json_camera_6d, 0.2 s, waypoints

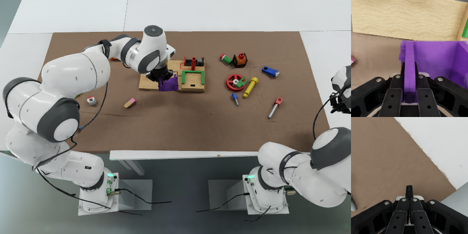R 726 -29 996, 1 42 91, 72 63 -30, 0. L -75 -175 1105, 2 41 91, 100 -8 2, 11. Camera 1049, -2 -42 -91
{"right": {"position": [0.726, -0.029, 0.996], "rotation": [0.698, -0.656, 0.289, 0.716, 0.630, -0.300], "gripper": 0.000}, "left": {"position": [-0.075, -0.175, 1.105], "rotation": [-0.076, -0.909, 0.410, 0.997, -0.076, 0.016], "gripper": 0.011}}

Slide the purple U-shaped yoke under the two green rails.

{"right": {"position": [0.726, -0.029, 0.996], "rotation": [0.698, -0.656, 0.289, 0.716, 0.630, -0.300], "gripper": 0.000}, "left": {"position": [-0.028, -0.172, 1.111], "rotation": [0.002, -0.907, 0.421, 1.000, -0.007, -0.021], "gripper": 0.000}}
